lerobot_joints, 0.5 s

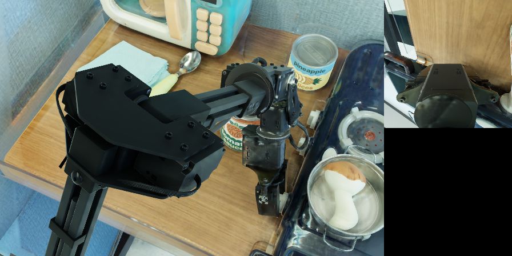R joints -12 27 7 -22 75 -100, 299 -122 28, -43 -29 -85, 88 7 -47, 36. Camera 33 -148 594, 46 25 -85, 48 -88 0
{"j1.pos": -12.2, "j2.pos": 27.3, "j3.pos": 6.9, "j4.pos": -21.8, "j5.pos": 75.4, "j6.pos": -100.3, "grip.pos": 71}

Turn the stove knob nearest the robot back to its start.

{"j1.pos": -12.9, "j2.pos": 19.1, "j3.pos": 6.6, "j4.pos": -17.0, "j5.pos": 78.7, "j6.pos": -93.9, "grip.pos": 63}
